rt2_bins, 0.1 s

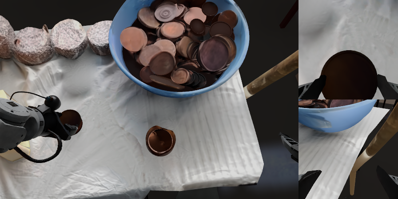R 251 -400 161, 73 32 -60, 39 -92 -2, 82. L 386 213 45, 30 -28 -91, -67 -74 0, 71. Camera 98 -4 812, 39 -5 -92, -13 -99 0

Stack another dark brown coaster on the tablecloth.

0 128 128 128 128 128 128 0 128 128 126 128 128 128 82
